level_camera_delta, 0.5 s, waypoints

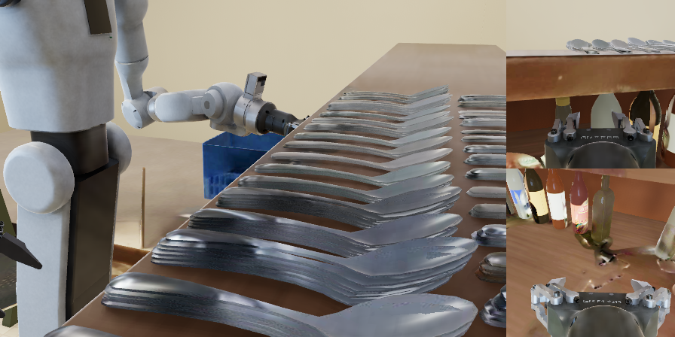R -259 307 505, 81 59 2, 3 -2 -100, 102. L 181 259 971, 83 16 -53, -54 -1 -84, 53. Camera 494, 0 31 95, 100 0 0

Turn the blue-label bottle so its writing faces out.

L543495433489481476499
